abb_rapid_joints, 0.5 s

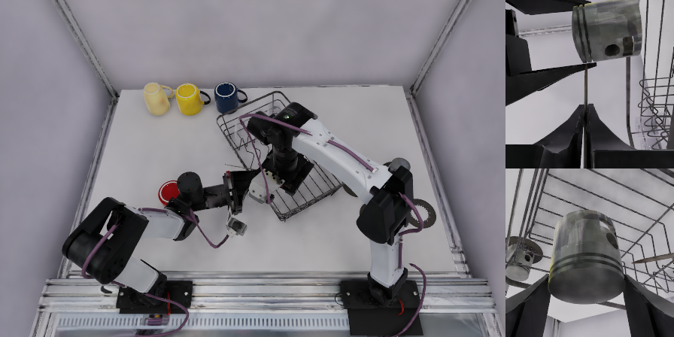R joints 45 112 112 -91 1 -99, 281 -68 189, 0 -1 -100, 57 82 -1, 59. L joints -31 87 21 63 46 98, 271 23 187, 21 -98 -3, 10 5 -99, 2. Camera -156 7 954, 51 3 -86, 0 -100 -3
T_ROB_R: MoveAbsJ [45.2,111.7,112.1,-91.2,0.8,-99.4], vmax, fine, tool0;
T_ROB_R: g_MoveTo 59.2;
T_ROB_L: MoveAbsJ [-31.3,87.0,21.2,63.3,46.3,98.3], vmax, fine, tool0;
T_ROB_L: g_MoveTo 1.5;

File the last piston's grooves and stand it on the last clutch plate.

T_ROB_R: MoveAbsJ [44.7,111.8,112.7,-91.7,0.8,-97.7], vmax, fine, tool0;
T_ROB_R: g_MoveTo 18.4;
T_ROB_L: MoveAbsJ [-30.9,86.2,21.4,63.5,46.6,90.6], vmax, fine, tool0;
T_ROB_L: g_MoveTo 0.0;
